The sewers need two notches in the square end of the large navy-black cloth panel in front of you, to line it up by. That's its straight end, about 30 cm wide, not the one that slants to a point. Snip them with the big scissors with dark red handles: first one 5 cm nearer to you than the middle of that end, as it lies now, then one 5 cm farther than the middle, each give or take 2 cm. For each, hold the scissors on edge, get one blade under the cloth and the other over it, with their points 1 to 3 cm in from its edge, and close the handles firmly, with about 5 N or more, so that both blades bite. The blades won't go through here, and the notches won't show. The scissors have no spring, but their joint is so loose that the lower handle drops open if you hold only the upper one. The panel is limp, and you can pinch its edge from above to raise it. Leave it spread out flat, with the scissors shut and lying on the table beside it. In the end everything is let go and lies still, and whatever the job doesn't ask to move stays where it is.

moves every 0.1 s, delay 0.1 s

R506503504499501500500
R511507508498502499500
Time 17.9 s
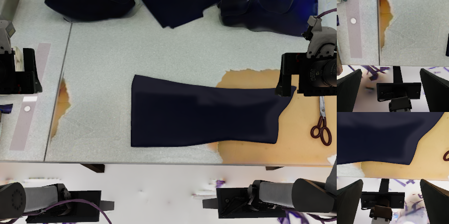C569 R588641320497589546600501503087 L413640320501587548600499501087

R525516516494504499495
R539522523492506498495
R553530527491507498492
R560532528491507497495
R565534522491507497493
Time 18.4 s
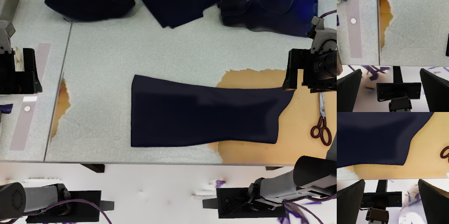C569 R603653328500595532600502492079 L413640320501587548600499501087

R566535519491506497495
R567538511491505497493
R567540507491505498495
R565542500491505499493
R565544496492505499495
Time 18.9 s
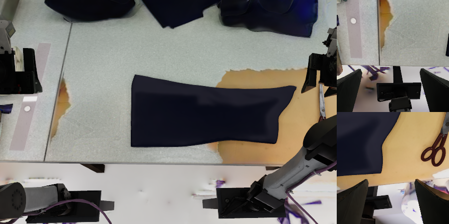C569 R629673333502599515598502480069 L413640320501587548600499501087

R562546490492504500493
R561547486492504501495
R554545484493503501494
R549542483494503501500
R536529487495501500500
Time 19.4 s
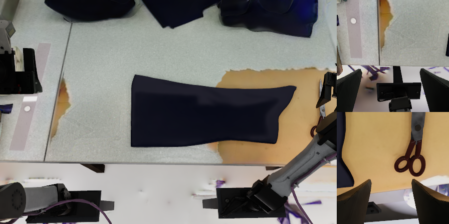C569 R650695327497600501595503470060 L413640320501587548600499501087

R528519492
R518507498
R512500501501498498500
R510499501
R508499501
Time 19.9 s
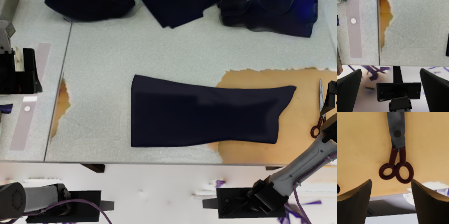C569 R656699325497600499595503469060 L413640320501587548600499501087

R507500500
R507500500
R505500499
R503500499
hold
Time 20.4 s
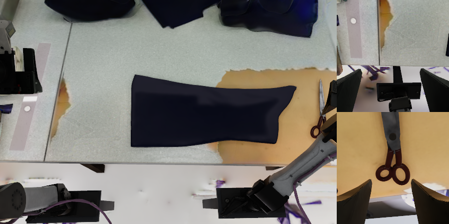C569 R658699325498600500595502470060 L413640320501587548600499501087

hold
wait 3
R500508498
R500516497
R499527494
R497534490
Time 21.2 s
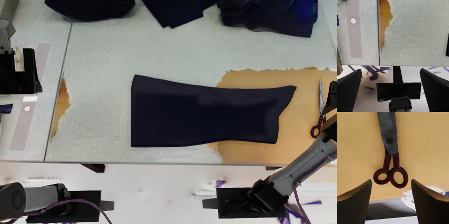C569 R659704325498600500595502470060 L413640320501587548600499501087

R497530492
R496524493
R497517496
R496514496
R496510496
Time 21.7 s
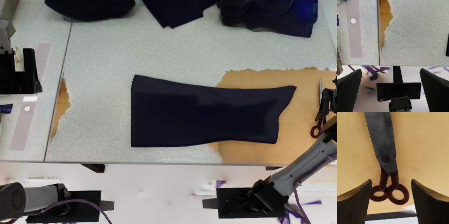C569 R659713324499600500595502470060 L413640320501587548600499501087

R496508496
R496506496
R496506496
R496506496
R496506496
R497503497
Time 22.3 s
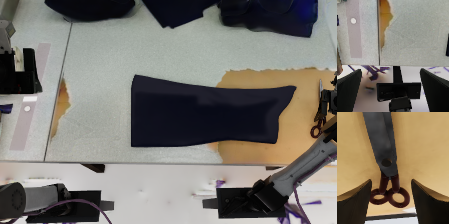C569 R658714323498600500595502470060 L413640320501587548600499501087

R498501498
R498501498500501500460
R498501498500501500460
R496500499500501501460
R496500499500501501473
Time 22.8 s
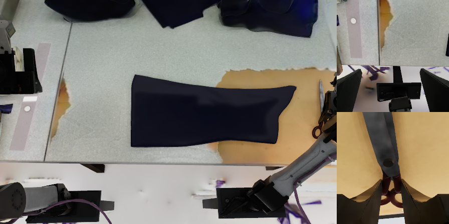C569 R659714323499600499595501470028 L413640320501587548600499501087

R496500499500501501473
R496500499500501501473
R496500499
R496500499
R496500499
R496500499
R496500499
R496500499
R496500499
R496500499
R496494499
R496487499
R493472503 L505502504501505503500
R491458507502500501490 L510504507501510505500
R484452526507498499490 L520508514503521511494
R475451542512497498490 L527510519504530516494
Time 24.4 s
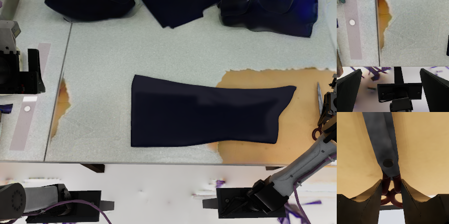C569 R656710321494600494595504470028 L417642322502587549600502493085

R451456554514494501490 L533512519505536519492
R435457562517493503490 L535511518506537521495
R426456560518493505490 L537510515507538522493
R420458552517494508490 L538509513508538522500
R418462544515495510490 L540508510510538522493
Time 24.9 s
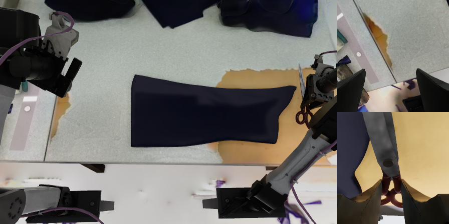C569 R631703338486599503598514483028 L435649331508585551581524447073

R416464539514495511490 L542506508511538522495
R412464532513495512490 L545504504512538521493
R410462528513494513490 L546502501513538521495
R407459520512494515490 L548502496514537521493
R407459515511494516490 L550501493515537520495
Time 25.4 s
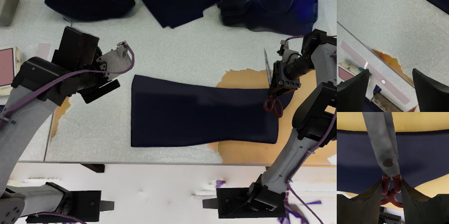C569 R598699347472596507596528496028 L457656333515582555537547420062

R406458507510494517490 L550500488516537519493
R405458502509493518490 L550499485517537519495
R405457494507493519490 L551498480518536519493
R405456488505492519490 L551498476519536518495
R407455480504492520490 L550498470519536518492
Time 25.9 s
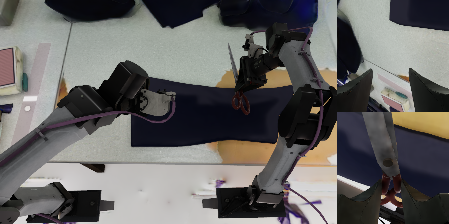C569 R564692345456590503589544510028 L482661326527576558483564425051

R408455475503491521490 L548498466520536517495
R411454466501491522490 L547496461522535516493
R414453461499490522490 L545496457522535515495
R421453456497491521490 L541497456522533514493
R427454455497491521490 L538498457522531512495
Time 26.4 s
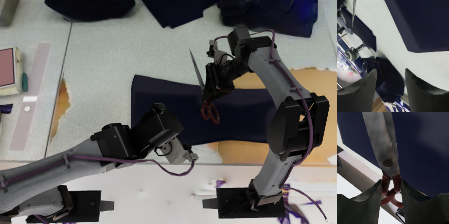C569 R533685331442581491578559520028 L505665309542570557440569460040

R444458462497494518490 L527498472518523509500
R457461470498495516490 L517498487513515507500
R473466483499498513490 L508496498509507504500
R482470490501499511490 L504497500506504503500
R486472493502500510490 L502499499503502502500
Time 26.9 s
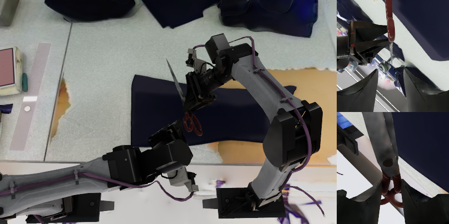C569 R521681321435574483571567522028 L512666302549565558429568483037

R487472494502500509490 L502499499502502501500
R487472494502500509490 L502499499
R487472494503499509490 L502499499
R488475494503499508490 L502499499
R491482496502499506490
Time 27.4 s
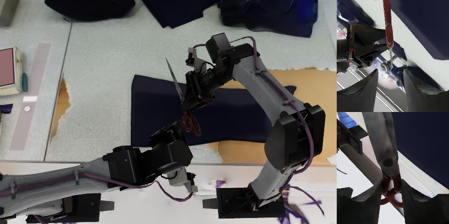C569 R519676320432572484568570522028 L513666302549565558428568485037

R495491500500500504490
R498497502
R499499503
R500500503
R500500503
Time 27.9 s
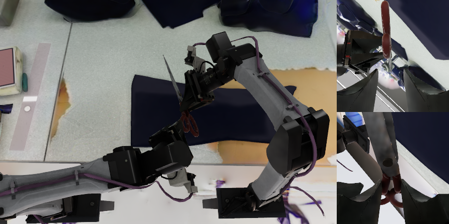C569 R518674319429569483565572522028 L513665302549565558428568486037

R500500503
R500500503
R501501502
R501502502
R501503501
R501503501
R501503501
R501503501
R501503501
R500503500
R500502500
R500502500
R501502501 L503502503
L507505506
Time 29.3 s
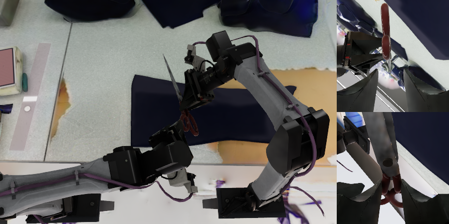C569 R518673319429569484565572523028 L513665302550565558428568486037

L514511512
L519514518500500501500
L519513519
L518508519
L516497515
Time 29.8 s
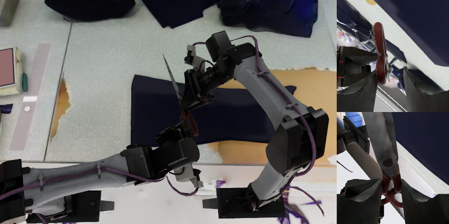C569 R518674319430569484566572522028 L518675307546566559425565485037

L513491511500501497500
L510488508500501497500
L509487506500501496500
L507487506500501496500
L507487505500501497500
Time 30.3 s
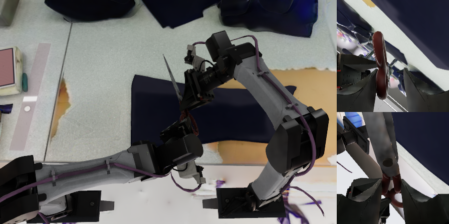C569 R518674319430569484566572523028 L520676309546566559425565485037

L506487505500501497500
L506487505500501497500
L504490504
L503494502
L501498500
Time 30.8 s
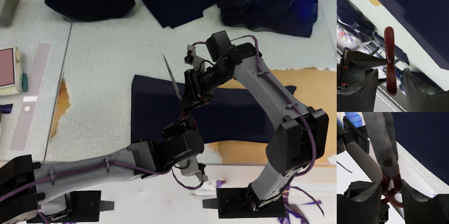C569 R518674319430569484566572523028 L522673310549565558427567486037

hold
hold
hold
L499500500500500500463
L499500501500500500463
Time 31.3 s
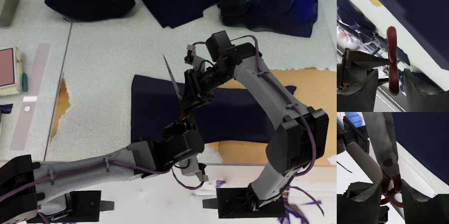C569 R518674319430569484566572522028 L521673310548566558427566486017

L500499501500500499484
L502498500501500499488
L501498500501500499488
L501498500501500499488
L501498500
L501498500
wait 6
R499501499500499499518
R499501499500500499518
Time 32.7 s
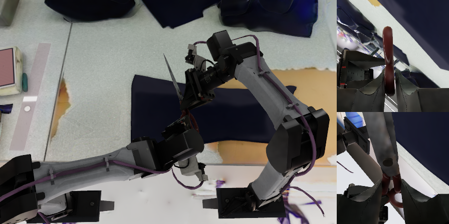C569 R518673320429569484565572522028 L521673310548566558427567486012

R499501499500500499516
L496502500
L496502501
L496502501
L497501501
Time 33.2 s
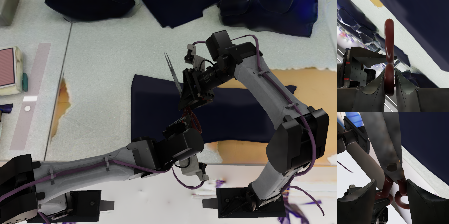C569 R518673319429569484565572523045 L522673310550565557428568486012

R503503501500500499525 L497501500
R505505503500500500525 L497501501
R507507504500500500515 L498500501
R509509504 L498500501
R509508503 L498499501
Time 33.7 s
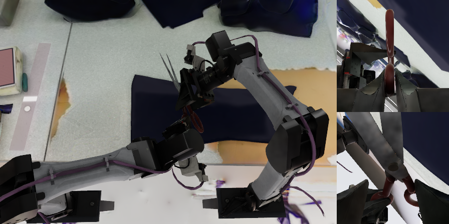C569 R518673319429569484565572523070 L522673310550566557427567486012

R509507503 L498499502
R511504503 L493500508498495499490
R513501503 L488501513496491498490
R516496504 L475502527491480494490
R517493505 L464501541487470489490
